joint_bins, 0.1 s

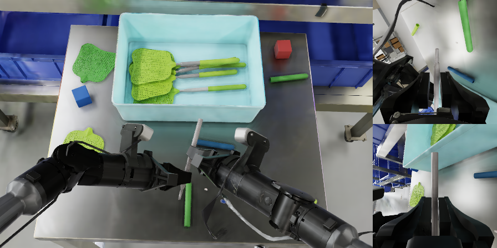R joints 41 77 -36 -42 -8 99, 282 -28 120, 58 63 -51, 5 -66 -75, 8. L joints -29 86 -46 -76 41 43, 238 -4 108, 13 -81 -57, 35 57 -74, 15. Camera 16 9 842, 41 -2 -91, 2 -100 3

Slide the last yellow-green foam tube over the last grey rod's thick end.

128 128 128 128 128 128 0 128 128 128 128 128 128 0
